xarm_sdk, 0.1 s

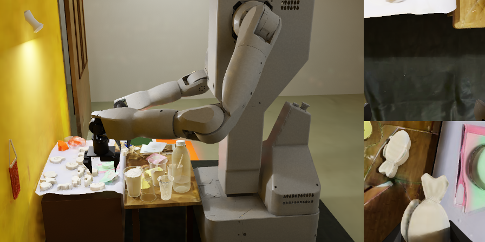R 525 -226 95, -10 50 -86, 98 19 0, 36. L 594 209 202, -1 -17 -98, -100 5 0, 90. Base. Camera 448 1697 940, -10 -93 -34, -99 11 0
right.set_servo_cartesian([525.4, -225.7, 95.3, 180.0, -30.7, 100.8])
right.set_gripper_position(344)
left.set_servo_cartesian([593.9, 208.9, 202.0, -179.9, -10.0, -92.8])
left.set_gripper_position(845)
base.move(0.0, 0.0, 0.0)

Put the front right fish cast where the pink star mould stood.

right.set_servo_cartesian([491.2, -230.8, 83.7, 179.5, -30.5, 113.8])
right.set_gripper_position(251)
left.set_servo_cartesian([594.1, 208.9, 202.0, -179.9, -9.9, -92.8])
left.set_gripper_position(847)
